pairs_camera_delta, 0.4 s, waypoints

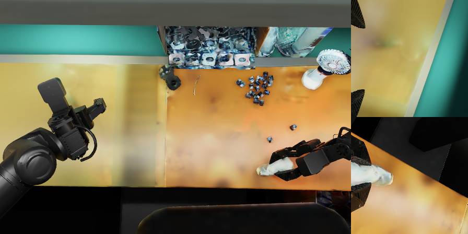R 308 158 931, -48 37 79, -40 -90 17, 30. L -284 -31 895, -20 -31 93, 92 -37 7, 95. Camera 988, 0 -19 -98

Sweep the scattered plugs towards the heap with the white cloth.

R: position x=+9 y=+27 z=-5 rotation rx=-0.6 ry=-0.7 rz=-4.6 grip=-30 | L: position x=+0 y=+0 z=+0 rotation rx=+0.1 ry=+0.0 rz=+0.0
